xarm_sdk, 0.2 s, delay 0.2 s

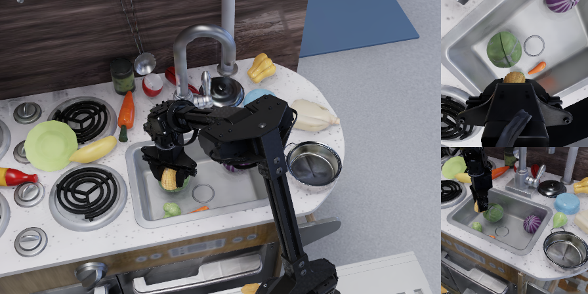R 307 138 32, -3 0 -100, -55 -83 2, 30. Camera -253 166 862, 58 -12 -80, -21 -98 0
arm.set_servo_cartesian([307.0, 138.0, 31.9, 178.9, 1.6, -33.7])
arm.set_gripper_position(518)

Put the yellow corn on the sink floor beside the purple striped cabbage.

arm.set_servo_cartesian([306.0, 78.3, 15.9, 179.4, -1.2, -39.4])
arm.set_gripper_position(400)
